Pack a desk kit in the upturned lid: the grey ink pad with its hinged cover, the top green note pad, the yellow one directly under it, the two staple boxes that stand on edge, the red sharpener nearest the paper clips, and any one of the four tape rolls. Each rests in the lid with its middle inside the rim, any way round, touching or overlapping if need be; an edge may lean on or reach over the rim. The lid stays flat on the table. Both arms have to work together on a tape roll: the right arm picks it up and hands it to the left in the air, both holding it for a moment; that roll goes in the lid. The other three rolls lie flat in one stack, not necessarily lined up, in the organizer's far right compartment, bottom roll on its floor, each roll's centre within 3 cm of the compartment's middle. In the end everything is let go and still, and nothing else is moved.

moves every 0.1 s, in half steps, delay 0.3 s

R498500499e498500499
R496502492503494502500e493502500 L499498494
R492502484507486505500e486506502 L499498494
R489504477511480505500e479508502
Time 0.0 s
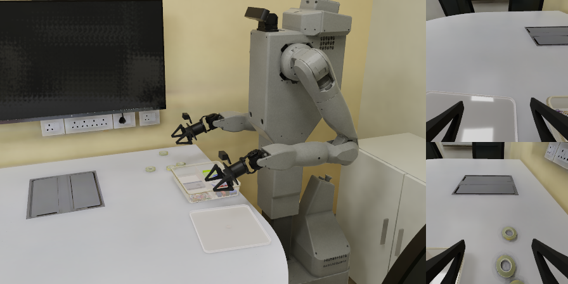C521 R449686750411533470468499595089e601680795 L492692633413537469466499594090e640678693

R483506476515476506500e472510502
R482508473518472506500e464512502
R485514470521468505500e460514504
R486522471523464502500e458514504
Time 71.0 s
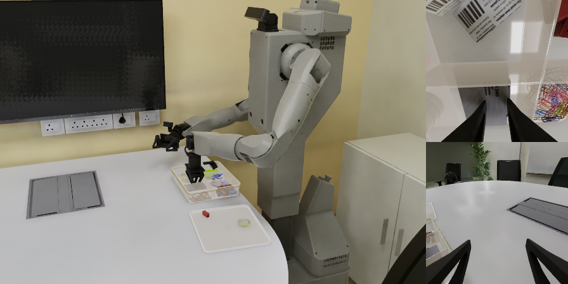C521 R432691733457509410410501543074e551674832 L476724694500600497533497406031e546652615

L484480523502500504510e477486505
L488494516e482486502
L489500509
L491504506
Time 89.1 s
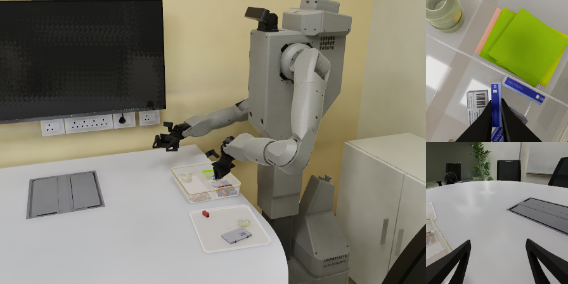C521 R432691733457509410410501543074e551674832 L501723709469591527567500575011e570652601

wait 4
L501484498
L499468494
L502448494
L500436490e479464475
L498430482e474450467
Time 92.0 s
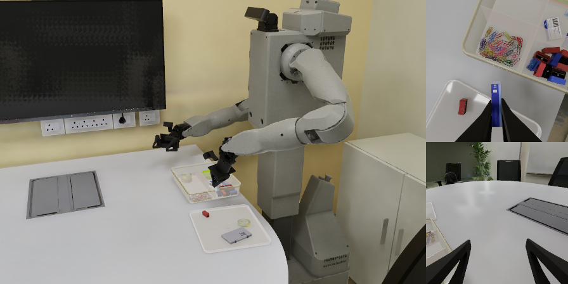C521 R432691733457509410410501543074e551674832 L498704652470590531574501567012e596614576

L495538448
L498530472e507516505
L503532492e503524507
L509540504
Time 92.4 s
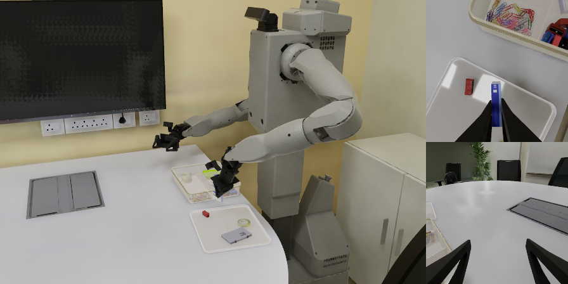C521 R432691733457509410410501543074e551674832 L500709638472591531575500567012e601611575

L509542504
L504524501
L500516500
L498516499
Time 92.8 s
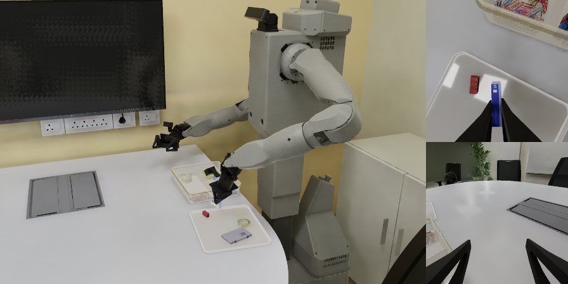C521 R432691733457509410410501543074e551674832 L500714636472591531575500567012e601614576

L500518497
L501518498
L501518498
L498518499
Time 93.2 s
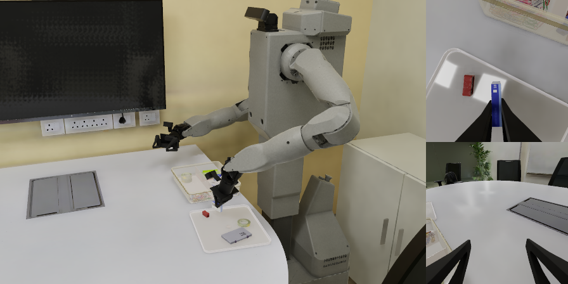C521 R432691733457509410410501543074e551674832 L500718636472591531575500567012e600616576

L500514500
L500508500500502500519
L501504498500502500519
L500502497500500500516
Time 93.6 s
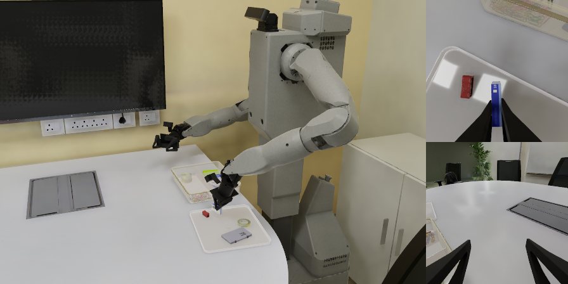C521 R432691733457509410410501543074e551674832 L500721636472591531575500567012e600617577

hold
hold
hold
hold
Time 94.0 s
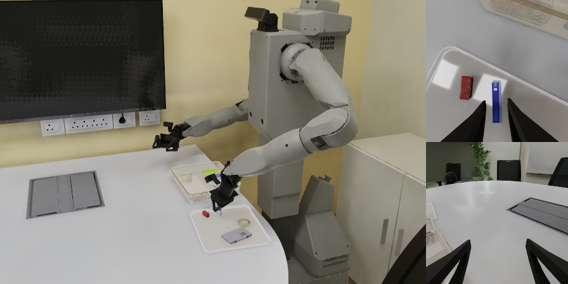C521 R432691733457509410410501543074e551674832 L500721636472591531575500566029e599617577

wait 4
L495468504500504500500
L490436507
L492438536500514497500
L489454551500522497500
L495476570502526494500
L501484584505528493500
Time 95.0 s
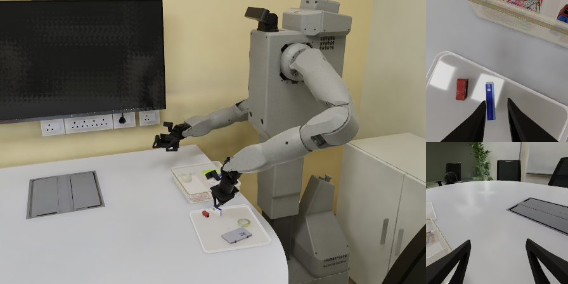C521 R432691733457509410410501543074e551674832 L500716639475591533577498564029e599616576

L501486584503524495500
L499486578502520497500e464532513
L497488576504516498509e467534516
L504496581505514496509
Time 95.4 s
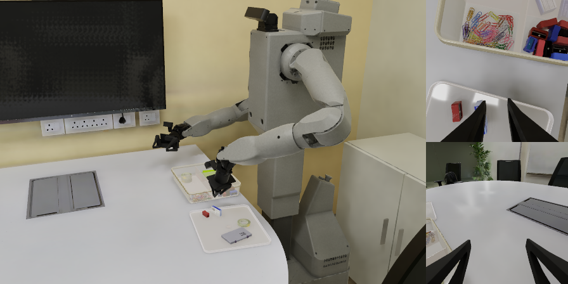C521 R432691733457509410410501543074e551674832 L500711651485591538586494550029e593618577

L514502584505512493505
L510498583504510498500
L504496581504508501508
L505496579506508499508
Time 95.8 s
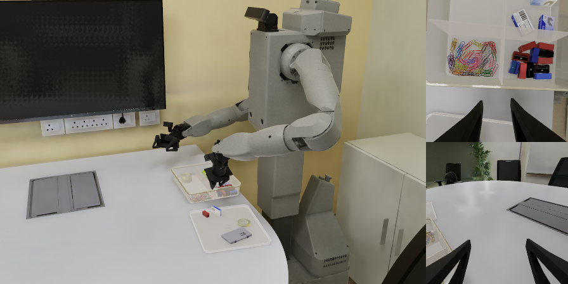C521 R432691733457509410410501543074e551674832 L500709665490591541591491540037e586623579

L505498579506508499505
L504498581506506499500
L505498582506506499509
L508498582506506499509
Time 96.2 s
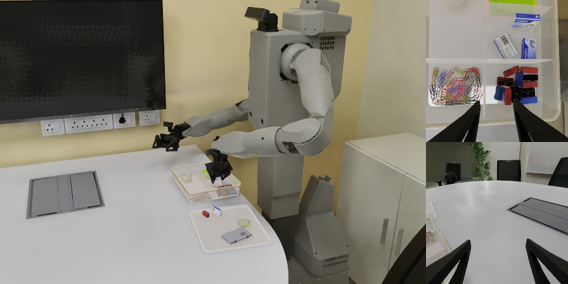C521 R432691733457509410410501543074e551674832 L501709680493589544593490535044e579629583

L507498583506506499505
L507498581506504499500
L505498582506504499507
L506498575506506499507
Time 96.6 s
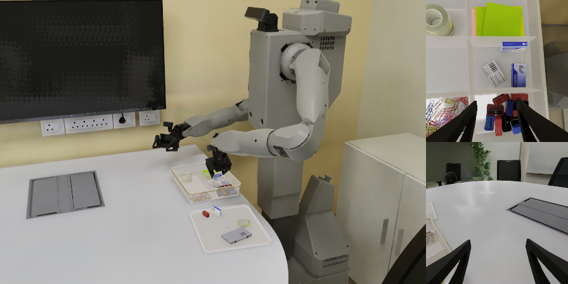C521 R432691733457509410410501543074e551674832 L501709695495588547594489531053e572635588

L506498551503504500505
L503510534498502499500
L503522527
L500522524497502498500e472508519
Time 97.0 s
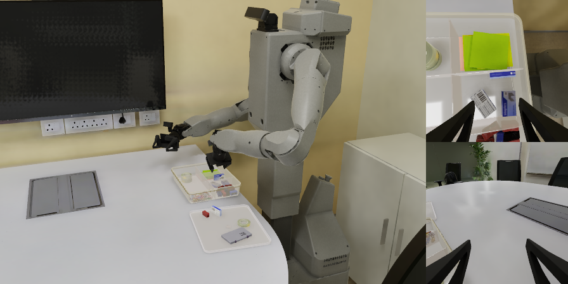C521 R432691733457509410410501543074e551674832 L502709710497586551595488527059e566642594

L504516522e474502513
L502512511497502498500
L490510500494500501500
L492514497493500500500
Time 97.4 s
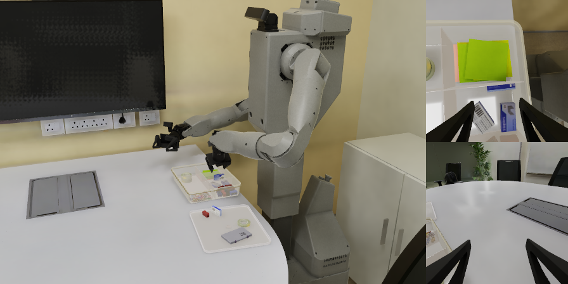C521 R432691733457509410410501543074e551674832 L503713715498587550595486526060e562645598

L495514497494500501500
L498514499496502499500
L500516497496500499500
L497510498
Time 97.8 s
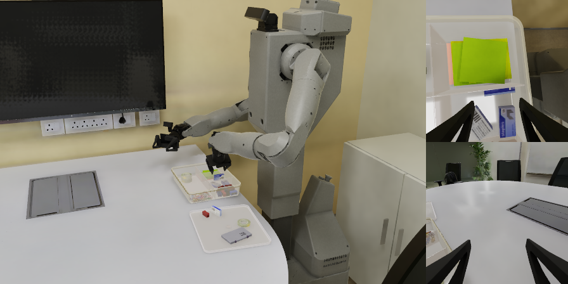C521 R432691733457509410410501543074e551674832 L503715716499588548595487526060e560645599

hold
hold
hold
hold
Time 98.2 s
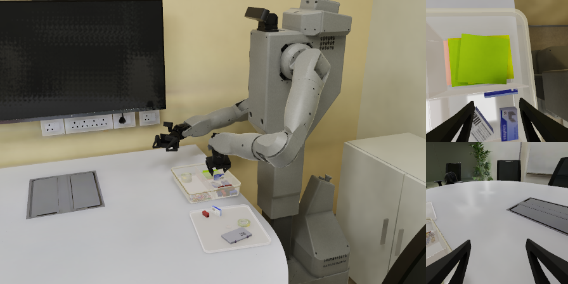C521 R432691733457509410410501543074e551674832 L502717716500589546596487526060e559646600

L506506509494500498500
L513510516492500497500
L514506522495500497500
L511512515
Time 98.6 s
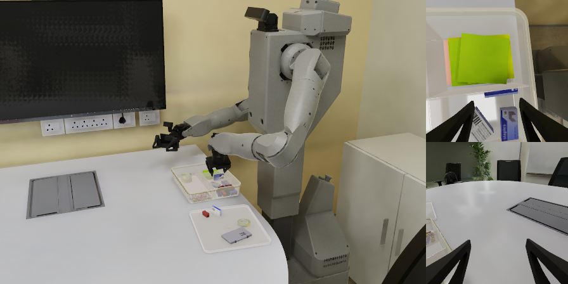C521 R432691733457509410410501543074e551674832 L502718715500589545595487527060e559646601

L505516506
L502516501
L500514500
L500514500
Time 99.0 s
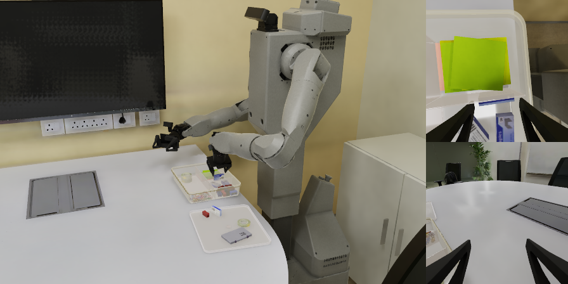C521 R432691733457509410410501543074e551674832 L504719718501591542595487527060e557648603

L499514502
L502510501
L503504502
hold
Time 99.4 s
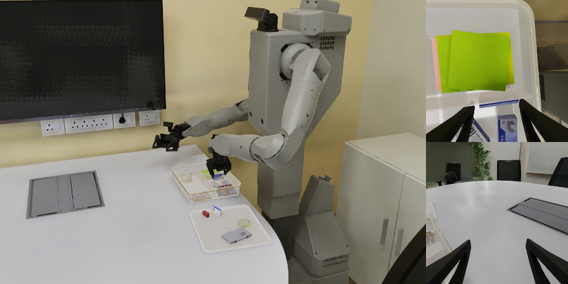C521 R432691733457509410410501543074e551674832 L503722718501591541595487528060e557649604

hold
L499500502500502500478
L497500500502502501478
L496500499502500501488
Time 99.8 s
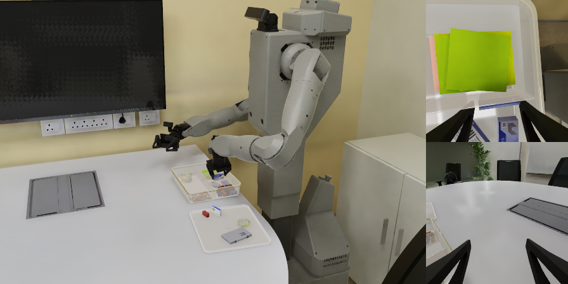C521 R432691733457509410410501543074e551674832 L503723718501591541595487528060e557649604

L497500500500500500489
L498500499500500500489
hold
hold
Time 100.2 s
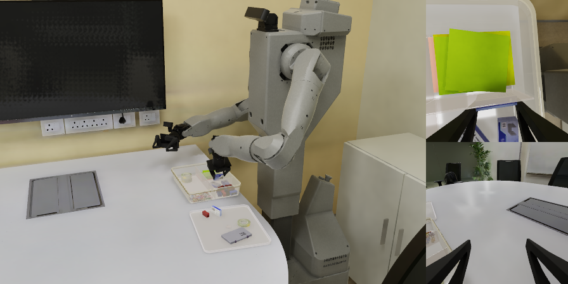C521 R432691733457509410410501543074e551674832 L504723718501591542595487527050e557649604

hold
L496486495
L494472488
L491454481504500501490
L492440480508498503490
L489430477509496504490
L497424480510498503490
L498448462508498503490
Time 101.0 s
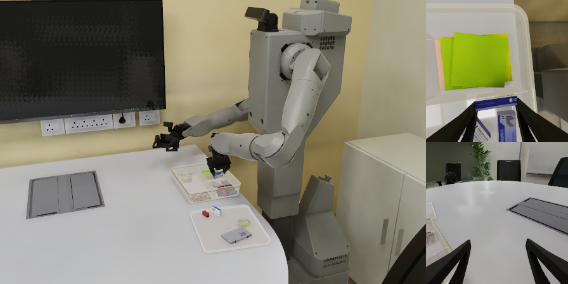C521 R432691733457509410410501543074e551674832 L503718716501590543595486527050e557646602

L494472439503496502490
L492492421500492500490
L492498418498492499490
L494500422498494499490e537458462
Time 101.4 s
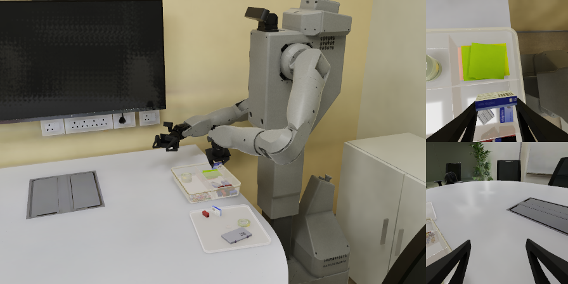C521 R432691733457509410410501543074e551674832 L501705712498587549595487527050e561640595

L493498424500494500490
L490496421500494500490
L493500419498494499490
L492500421497494500490
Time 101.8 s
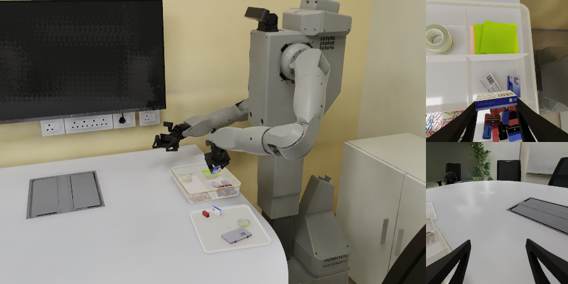C521 R432691733457509410410501543074e551674832 L500705697496587549594487531050e569634588

L490498421499494502490
L492498421499494502490
L491500420497492500490
L492500421498494499490
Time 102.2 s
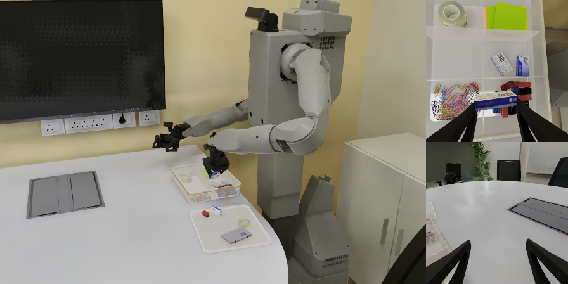C521 R432691733457509410410501543074e551674832 L498705683495587549593486534050e575627583

L493498424498494499490
L491498423497494500490e537484489
L494498422496494499490e536488491
L496502423497494500490
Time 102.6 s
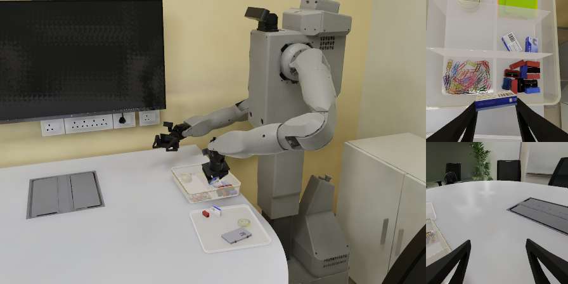C521 R432691733457509410410501543074e551674832 L497705669494587549592486537050e582622580

L502506425498494496490
L497502424497494498490
L493500424496494499490
L492496425497494500490
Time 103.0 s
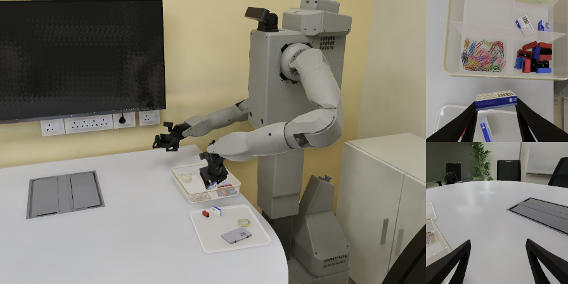C521 R432691733457509410410501543074e551674832 L495705655492588547591487540050e587619578

L493498424497494500490
L494500422497494498490
L492498421497494498490
L490504424496494499490
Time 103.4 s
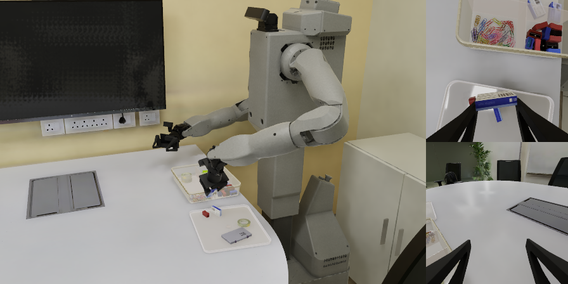C521 R432691733457509410410501543074e551674832 L495706641491589546589486544050e591616576

L492512428496496499490
L495530448e504514505
L495540465497498500490e500524507
L505538489
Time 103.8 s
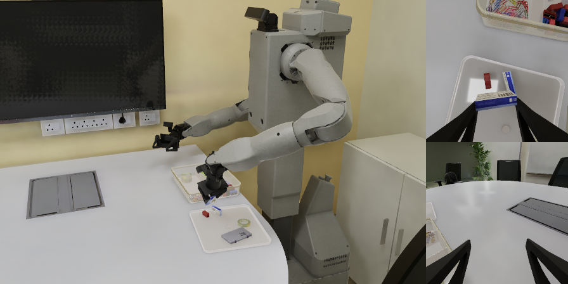C521 R432691733457509410410501543074e551674832 L493707627491590544587486547050e593614576

L514542508
L506534509500500497490
L500530503
L499518502
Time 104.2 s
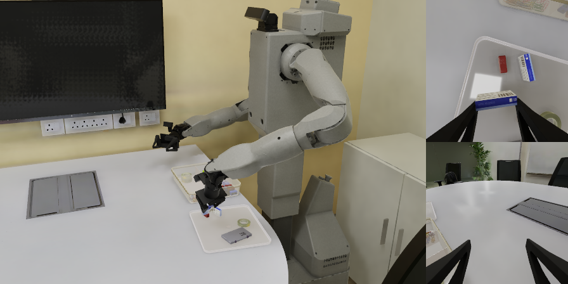C521 R432691733457509410410501543074e551674832 L492712619490591541587488549050e593616576

L500514503
L502516501
L502518501
L502518501
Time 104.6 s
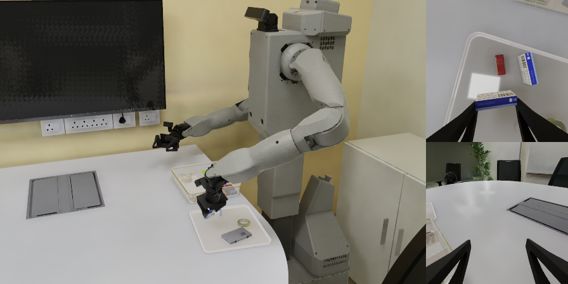C521 R432691733457509410410501543074e551674832 L492717620491591541586487549050e592618577

L500516503
L500516503
L502512504
L503506502498502499519
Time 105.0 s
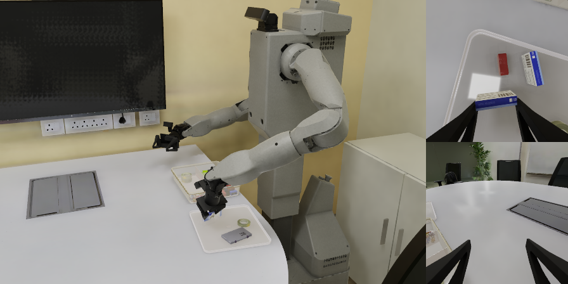C521 R432691733457509410410501543074e551674832 L492720620490591541586487549050e591619577

L500502503498502499519
L500500503500500500515
hold
hold
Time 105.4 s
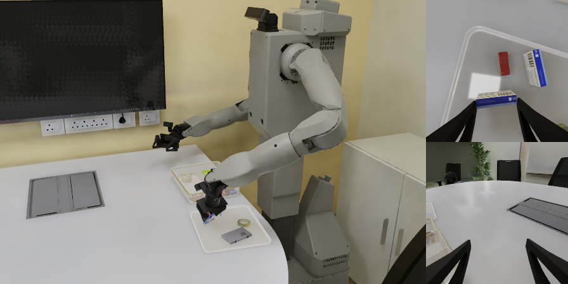C521 R432691733457509410410501543074e551674832 L492722620491591541587487548060e591620578

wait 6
L494468505
L488438506
L488440534
L485458548498502503500
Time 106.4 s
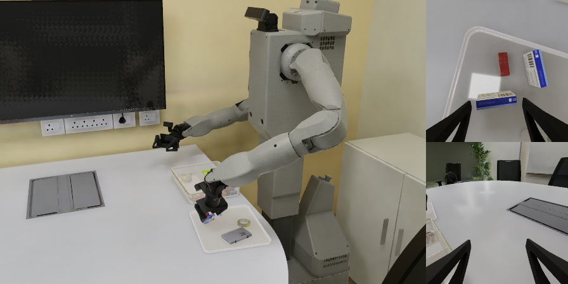C521 R432691733457509410410501543074e551674832 L492722620491591541586487549068e591620578

L497482569
L505492582500506500500
L505494582502506501500
L503492578
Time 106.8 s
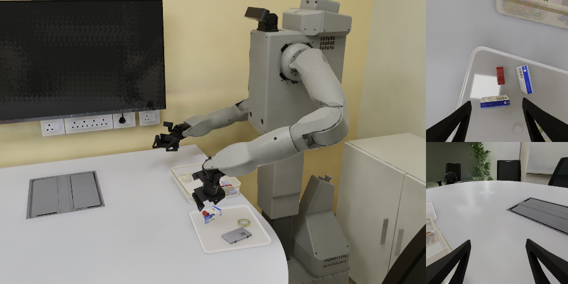C521 R432691733457509410410501543074e551674832 L490712626490591540586488549068e591618577

L503494576502504501507e489528512
L502494577502506501507e486530512
L507500581502506501500
L507500581500506500500
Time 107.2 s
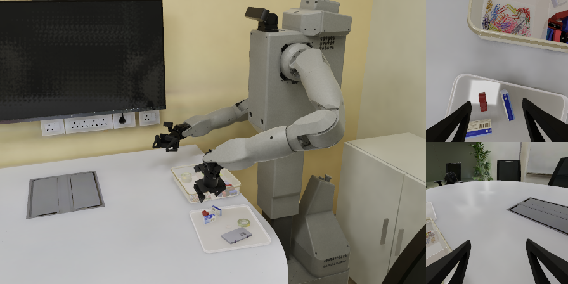C521 R432691733457509410410501543074e551674832 L491710641491591540588488547070e588620578

L505496579500508503500
L502496580502508504500
L503498578502508504500
L503500578502506501500
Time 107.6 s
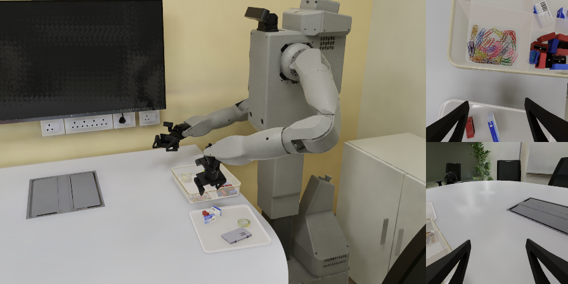C521 R432691733457509410410501543074e551674832 L491709655492591541589488544075e585625581

L503500578502508501500
L502500580503508502500
L502500580502508504508
L505500579502508504508
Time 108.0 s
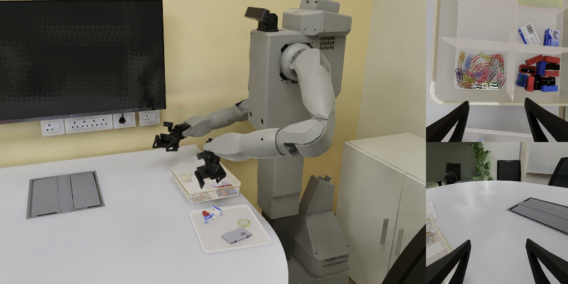C521 R432691733457509410410501543074e551674832 L492709669492591542591489540075e580630584

L504500581502508504500
L502500580503508502500
L502500580503508502500
L502498580502508504500
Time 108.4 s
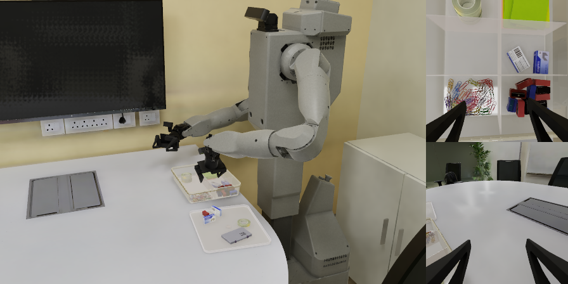C521 R432691733457509410410501543074e551674832 L492709684492590543593491536082e574636588

L503498578502508504500
L504498581503508502500e456520530
L502500580502508504506e455518532
L503496578503508502506
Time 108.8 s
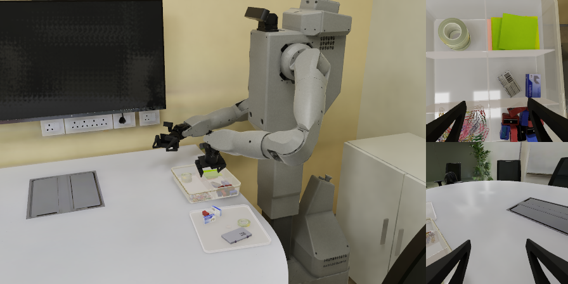C521 R432691733457509410410501543074e551674832 L492709698492589545594492532082e568641594

L494492577504508505500
L497496576504508505500
L497502576501506506500
L502506570500506503500e455514539
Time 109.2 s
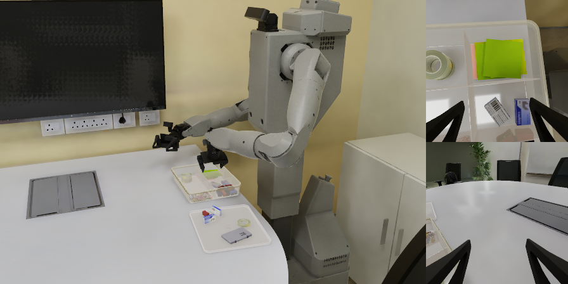C521 R432691733457509410410501543074e551674832 L495709713494588547596492527087e560646600

L504506550e461502524
L498514528497504500500
L484518513493500503500
L489528509492500501500
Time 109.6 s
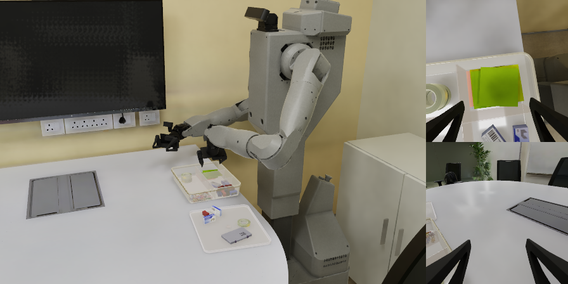C521 R432691733457509410410501543074e551674832 L496710727494588548597494523087e554650607

L499520512
L500516507497502500500
L497516500e485494504
L494518498494500501500e485492504
